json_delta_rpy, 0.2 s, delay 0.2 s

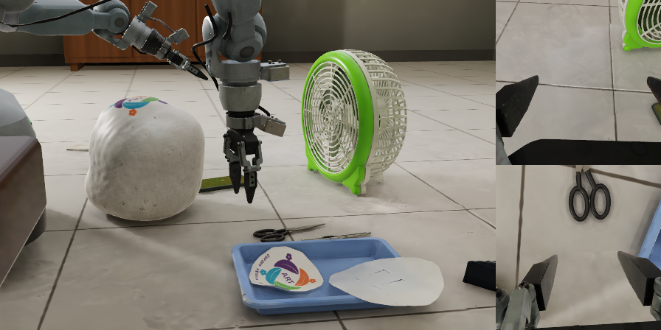R 380 -242 93, 2 0 -100, -6 -100 0, 63. L 545 332 242, 80 -21 -56, -25 -97 1, 101. Camera -77 -1175 424, 43 86 -26, 89 -45 0

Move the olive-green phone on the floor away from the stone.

{"right": {"position": {"x": 0.1, "y": -0.1, "z": 0.0}, "grip": 0.61}, "left": {"position": {"x": -5.2, "y": -2.4, "z": -8.5}, "rotation": {"roll": 0.5, "pitch": 3.3, "yaw": 1.0}}}
